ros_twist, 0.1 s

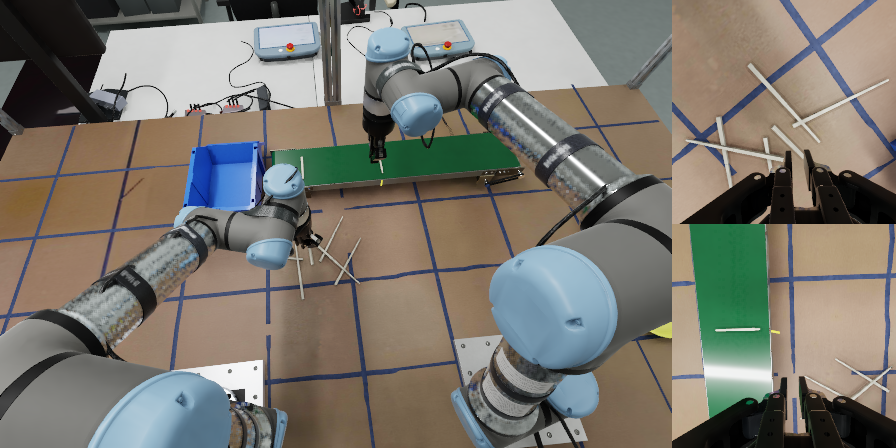R 564 -87 241, 0 0 -100, -100 1 0, 15. L 401 127 105, 2 1 -100, 59 81 2, 16. Camera 9 54 946, 46 -3 -89, -10 -100 -2

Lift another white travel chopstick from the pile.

right_twist: {linear: {x: 0.000, y: 0.000, z: 0.000}, angular: {x: 0.00, y: 0.00, z: 0.00}}
right_gripper: {position: 0.014}
left_twist: {linear: {x: -0.106, y: 0.016, z: -0.073}, angular: {x: -0.02, y: -0.04, z: 0.79}}
left_gripper: {position: 0.016}
